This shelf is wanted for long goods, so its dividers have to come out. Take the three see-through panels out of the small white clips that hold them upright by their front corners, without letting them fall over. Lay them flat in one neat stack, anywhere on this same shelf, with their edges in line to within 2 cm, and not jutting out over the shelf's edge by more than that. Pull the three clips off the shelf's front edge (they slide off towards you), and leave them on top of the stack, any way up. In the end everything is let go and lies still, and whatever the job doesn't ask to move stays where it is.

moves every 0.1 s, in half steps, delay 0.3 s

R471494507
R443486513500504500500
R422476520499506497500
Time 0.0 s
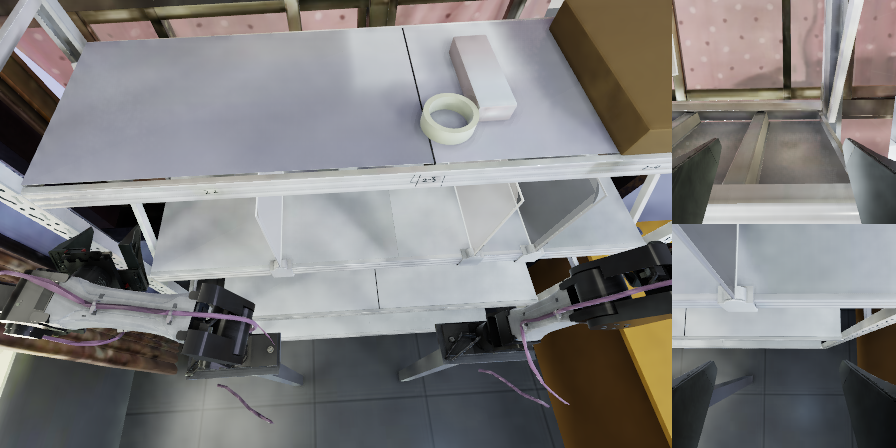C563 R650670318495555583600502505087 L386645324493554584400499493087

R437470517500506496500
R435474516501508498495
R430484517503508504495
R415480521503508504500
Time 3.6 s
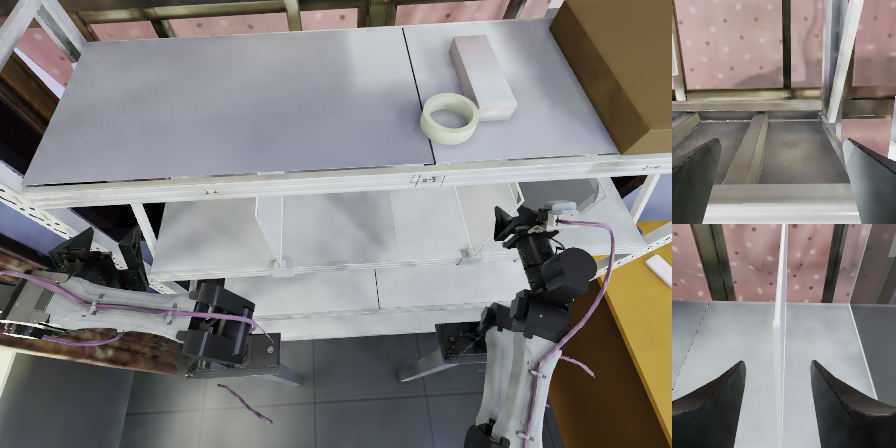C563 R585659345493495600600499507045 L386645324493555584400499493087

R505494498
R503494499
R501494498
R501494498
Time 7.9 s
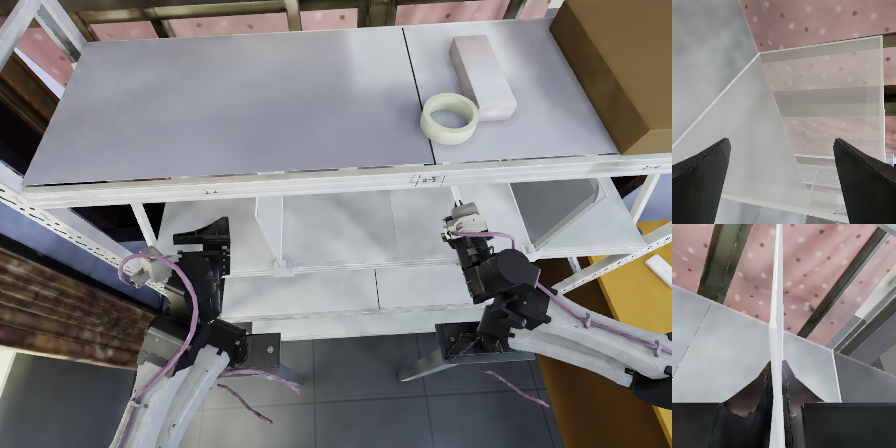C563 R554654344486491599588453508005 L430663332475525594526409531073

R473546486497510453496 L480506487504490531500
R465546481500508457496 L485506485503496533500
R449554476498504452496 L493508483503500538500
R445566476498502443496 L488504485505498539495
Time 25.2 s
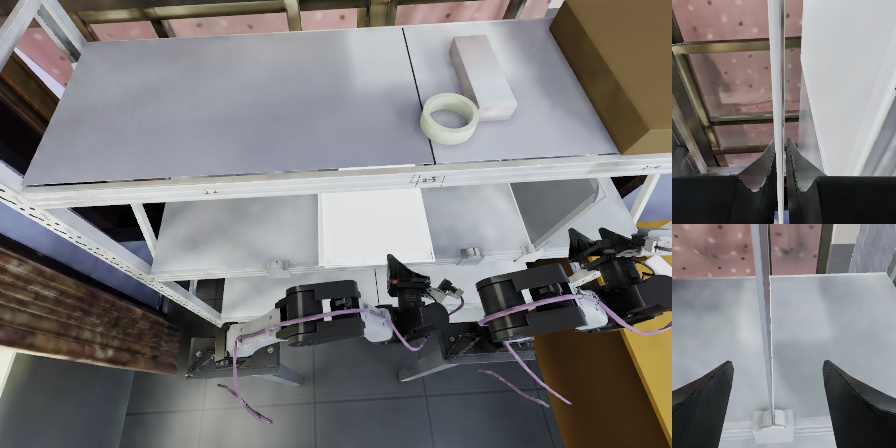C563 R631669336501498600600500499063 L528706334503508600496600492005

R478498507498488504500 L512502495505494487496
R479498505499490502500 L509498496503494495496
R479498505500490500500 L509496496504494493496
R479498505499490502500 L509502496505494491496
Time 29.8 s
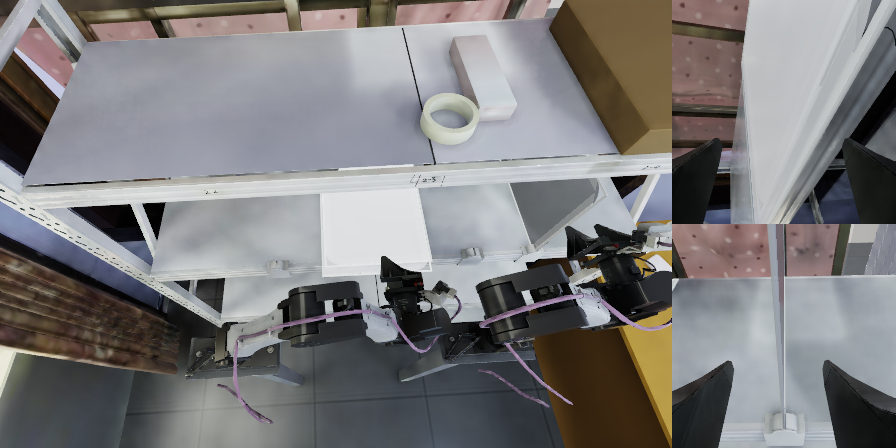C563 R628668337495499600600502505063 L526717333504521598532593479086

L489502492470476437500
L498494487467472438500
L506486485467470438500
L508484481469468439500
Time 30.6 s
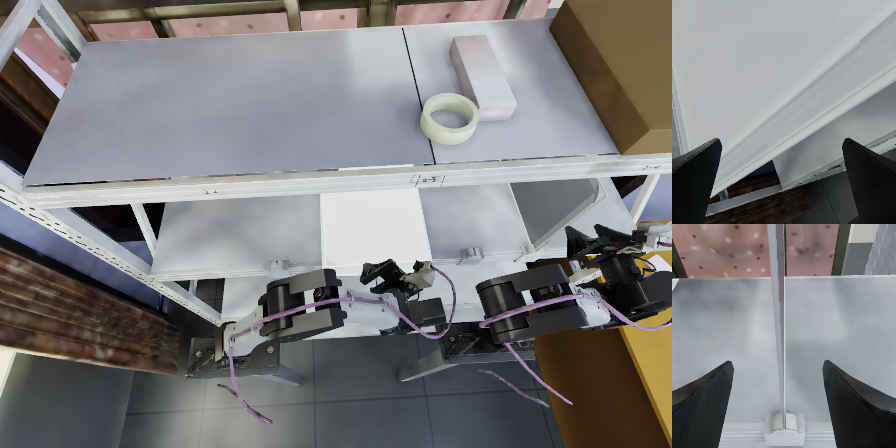C563 R628668337495499600600502505063 L518720328496550586571562467086

L509486478467462456500
L508492480466462457500
L510496481465462459500
L508500484466464462500
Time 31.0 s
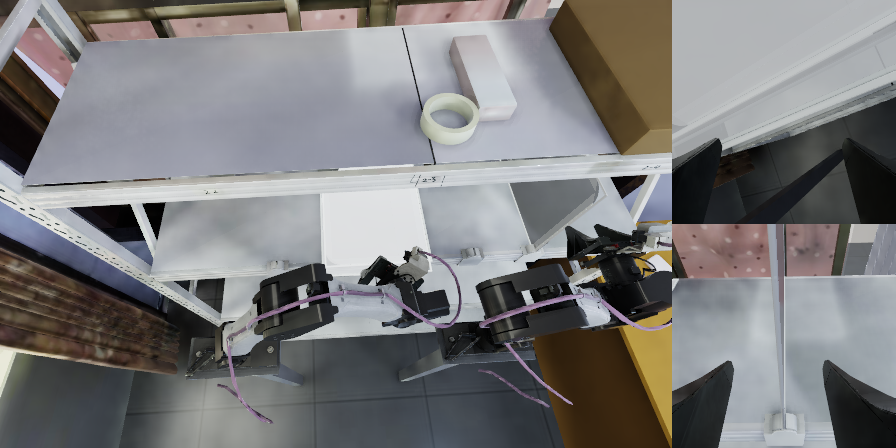C563 R628668337495499600600502505063 L518719324493563577585545471086

L512500486465464464500
L510500489464464465500
L510502494464464465500
L511500501466466466500
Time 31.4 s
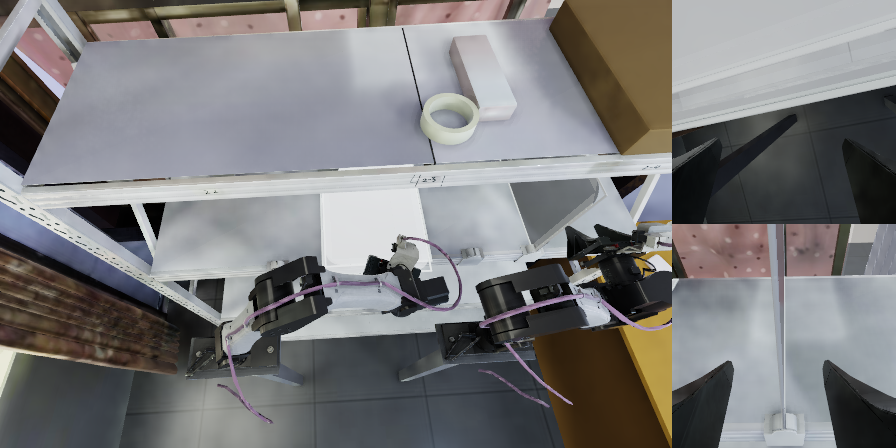C563 R628668337495499600600502505063 L519721321492577563595525482086

L509500505467466469500
R502500514503500499494 L505496521475478478500
R502500526504500500494 L506492532485488485500
R501506523503500506500 L506488528494496490500
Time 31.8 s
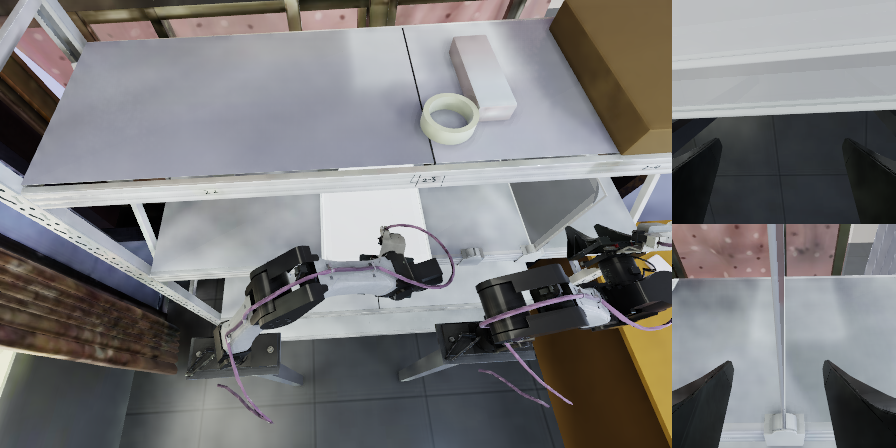C563 R629668337495499600600502505063 L519724321493589546600508500086

R500508522503502511491 L507488531497500492500
R499508524503502508491 L502492530
R497510523502502510495 L501490537
R501510516501502507500 L498492533
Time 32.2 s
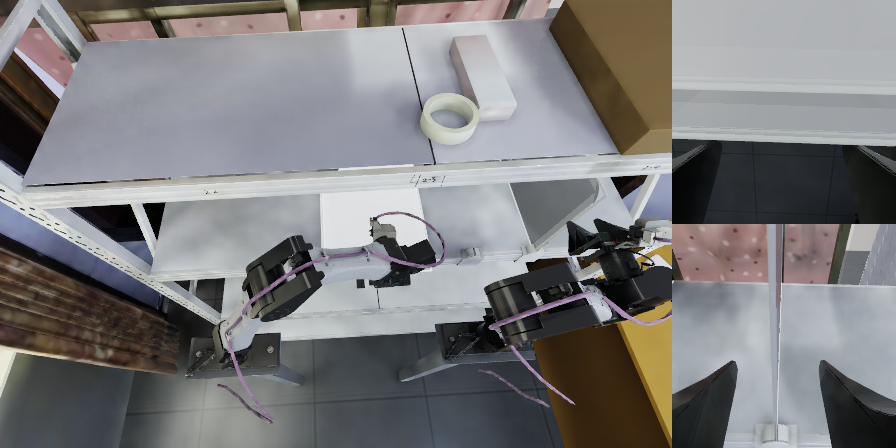C563 R629667340494497600600498506056 L519724324495592540600502507086

R502510514502504505486 L499496529
R499510515502502505486 L497500528
R498508517503502504492 L496502529
R496510516 L495504531
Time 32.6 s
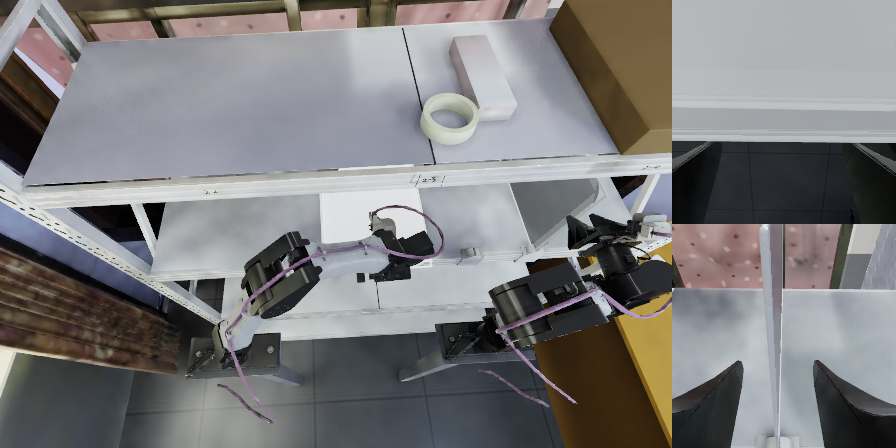C563 R629667344495495600600500506043 L520723328498592539600500506086

R496512516501502507500 L493508530
R496510512 L494510524
R497512505 L493512517500502504500
R497510501 L493514512499502506500
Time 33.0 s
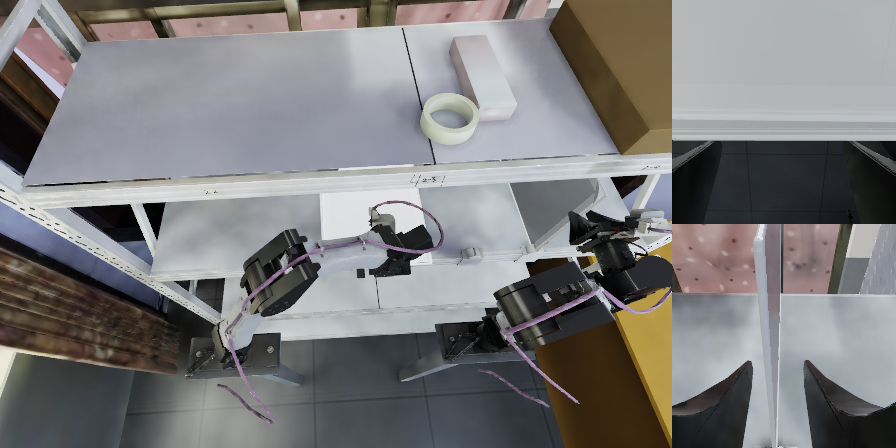C563 R629667346495494600600499505036 L520721331499592539600498507086

R497512501 L493514512499502506500
R495512502 L492514511499502506500
R495512502 L490514511499502506500
R496510500 L489512508499502506500
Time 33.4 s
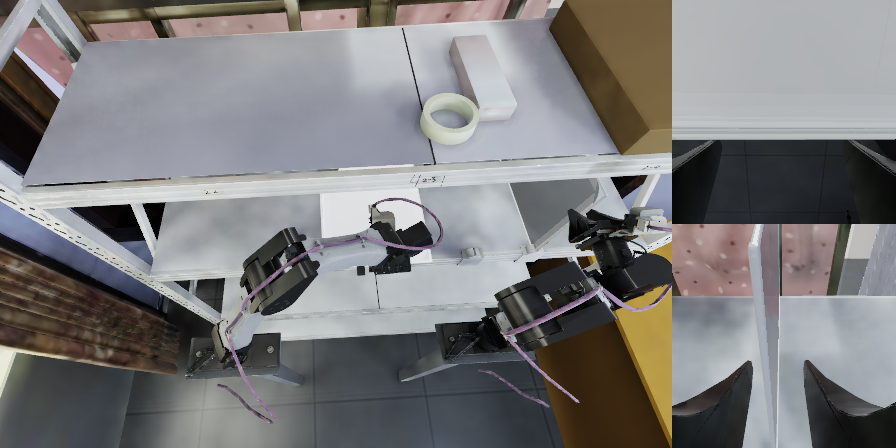C563 R629667347496493600600500504036 L521721332499592540600498507086

R496506500 L493508505
R497504501 L495504504
hold
hold
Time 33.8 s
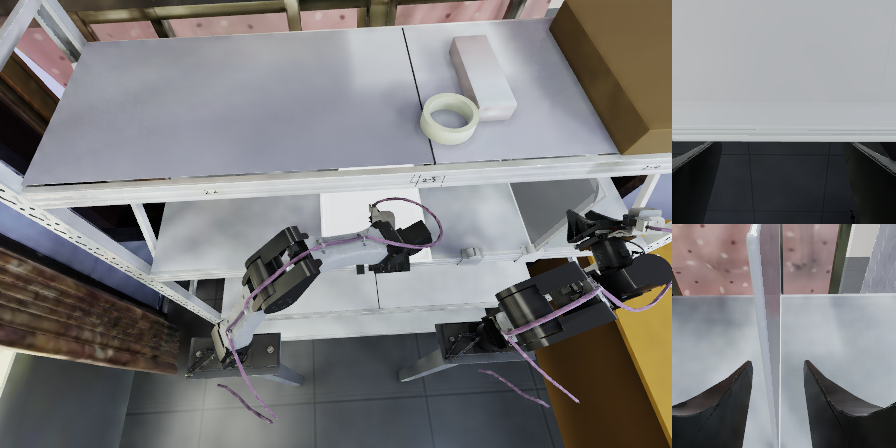C563 R629668347496493600600501504036 L520723333498592539600500506086

hold
R500500500500500500465 L500494487
R500500500501500498465 L500488470
R500500500501500498485 L475480462
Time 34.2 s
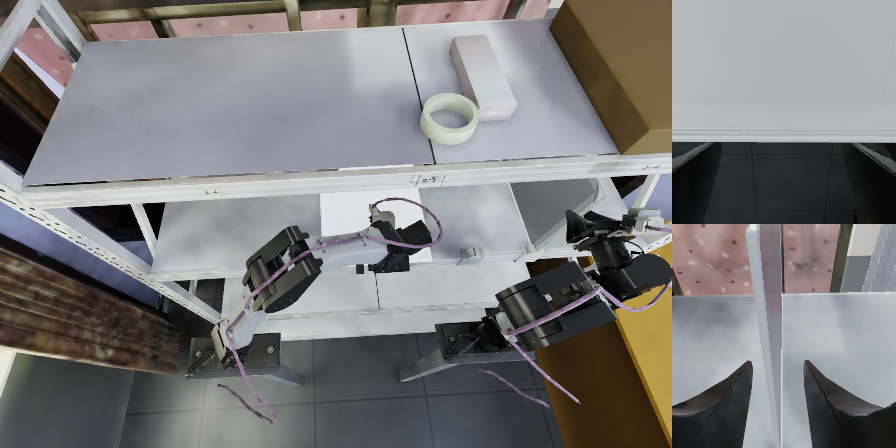C563 R629668347496494600600502504036 L520723333498592539600500505086

L449474460
L452472463
L451464472504500493500
L439466475504500493500
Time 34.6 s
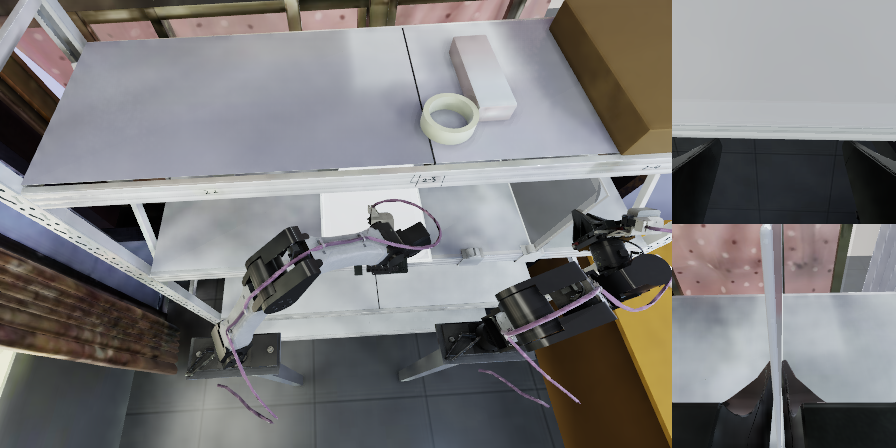C563 R629668347496494600600502504005 L514723330494592537600505506086

L427470471
R506486501 L422470477
R510474503 L419474482503502495500
R516460504 L411478480
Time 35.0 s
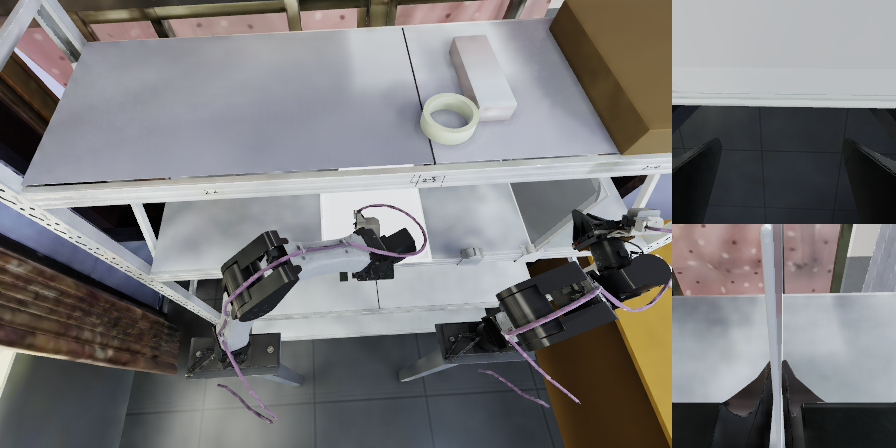C563 R629668347496493600600502505005 L505720326495592538600504506086

R514460503 L440482482
R510446503502498492496 L440486482502504496500
R508432502503498490496 L430488479502506496500
R506420501504498488496 L413488477
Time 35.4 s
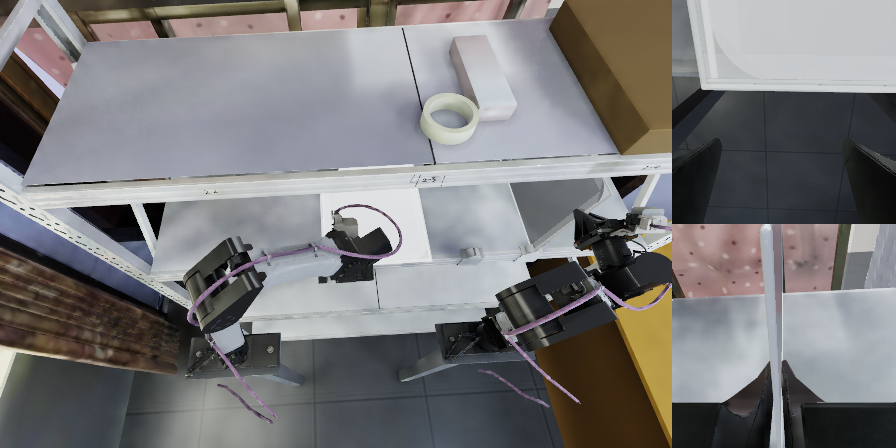C563 R630668348497494600600506504005 L494716325495592539600502506086

R506416501505498482496 L414484480503504495500
R504418502506498480496 L415488478501506494500
R502428501505498482496 L428494478500506496500
R498440499507498483496 L429498476500506496500
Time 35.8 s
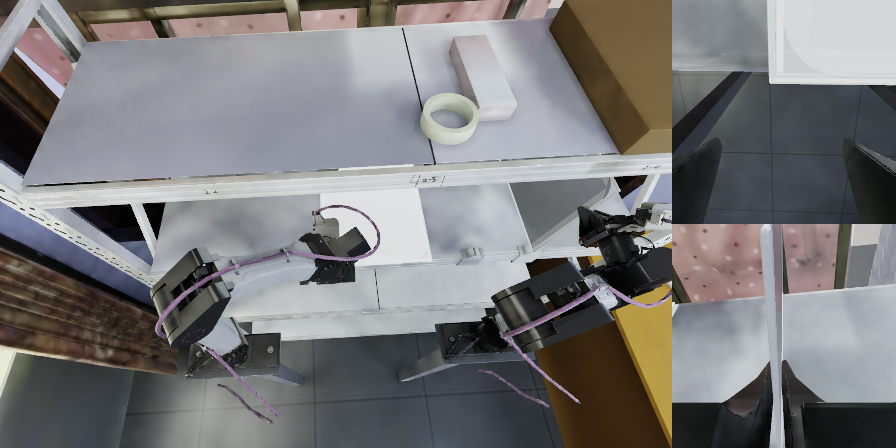C563 R631664348497496600599510504005 L481714324496591541600502506086

R494446499507498483496 L425500474499508497500
R494450499507498483496 L445502476497508496500
R483454498505498487496 L448502475497508496500
R471458496504498488496 L439508470496508498500
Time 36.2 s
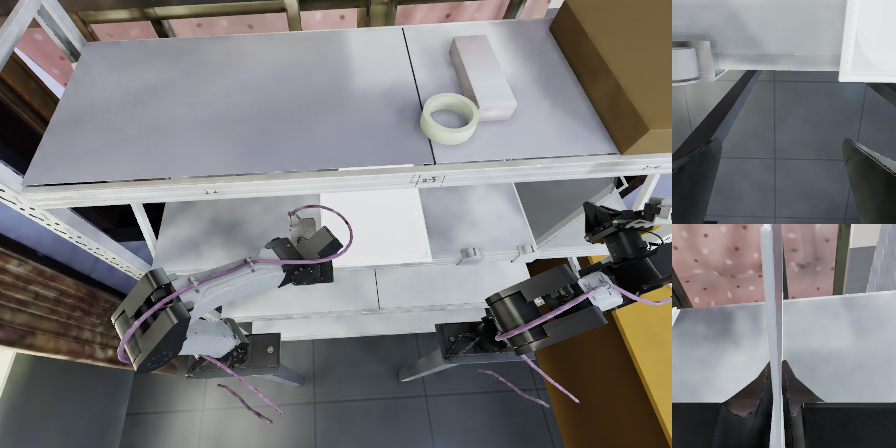C563 R631661348497495600600508504005 L468712323496590544600501507086

R445464498503498481496 L435508468496506498500
R426476499504498475496 L447508472498508499500
R432484500506500471496 L462512473496508498500
R436488501507504470496 L465514472496508500500
